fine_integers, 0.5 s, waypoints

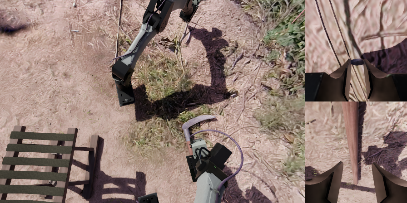R 255 -181 102, 16 3 -99, 99 -3 16, 54. L 486 703 41, 47 35 -81, 60 -80 1, 24. Camera 58 -67 881, 8 32 -95, 97 -24 0
25499,-18141,10203,21780,21271,2150,5398,48582,70331,4074,-26759,-8998,-8627,2353

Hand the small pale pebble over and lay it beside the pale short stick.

25495,-18664,9660,21335,21412,1611,5372,48511,71123,1396,-26488,-9522,-8277,1914
